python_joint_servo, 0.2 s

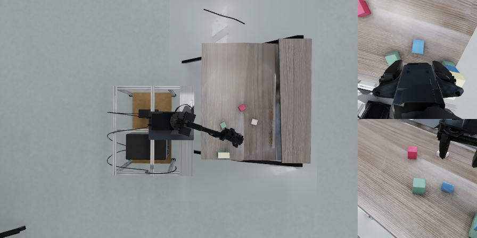R joints -18 0 21 1 68 -35, 276 -80 117, 1 1 -100, 28 -96 -1, 50. Camera 55 17 1978, -3 0 -100, 100 1 -3
arm.servo_j([-0.311, 0.004, 0.367, 0.026, 1.188, -0.609])
arm.gripper.move(0.050)

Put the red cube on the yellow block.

arm.servo_j([-0.201, 0.031, 0.362, 0.022, 1.167, -0.559])
arm.gripper.move(0.051)
